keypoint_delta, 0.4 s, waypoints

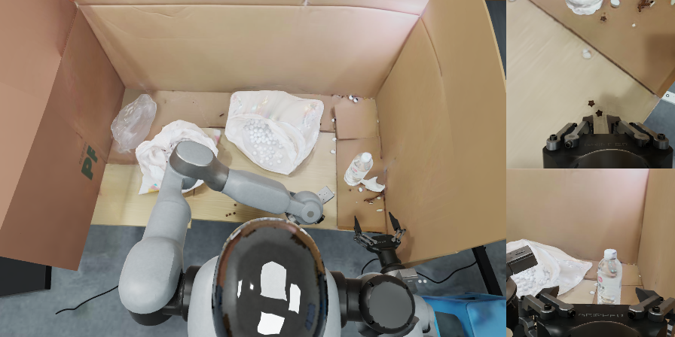R 351 1030 264, -11 28 95, 99 0 11, 102. L 223 1254 328, 27 94 20, 59 0 -81, 20. Camera 1274, 0 93 37, 100 0 0

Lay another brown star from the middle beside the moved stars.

R500500500500500500500500500 L420461502493504502476505498
